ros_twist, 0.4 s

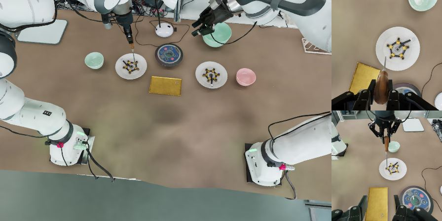R 452 -86 419, -2 71 -71, 100 2 0, 49. L 456 224 321, 2 -3 -100, 94 35 1, 24. Camera -230 -12 1044, 40 3 -92, 9 -100 1

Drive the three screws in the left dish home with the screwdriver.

right_twist: {linear: {x: 0.000, y: 0.000, z: 0.000}, angular: {x: 0.00, y: 0.00, z: 0.00}}
right_gripper: {position: 0.048}
left_twist: {linear: {x: 0.000, y: -0.001, z: 0.002}, angular: {x: 0.00, y: 0.00, z: 0.00}}
left_gripper: {position: 0.000}
